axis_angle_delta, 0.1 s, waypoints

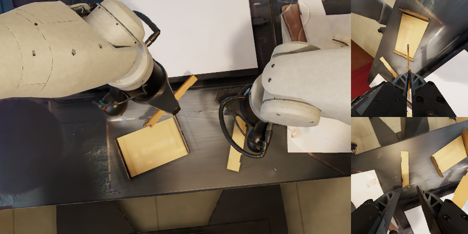R 307 -162 85, 6 11 -99, 31 94 12, 41. L 345 -20 98, -14 -32 -94, 76 57 -31, 2. Camera 145 -15 951, 20 -2 -98, -10 -99 0

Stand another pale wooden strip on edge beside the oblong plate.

right position: -1.4 0.0 -3.7; rotation: -0.89 0.42 0.16 6.7; gripper: 4.1
left position: -1.8 6.0 -2.4; rotation: 0.55 -0.40 -0.73 29.5; gripper: 0.0
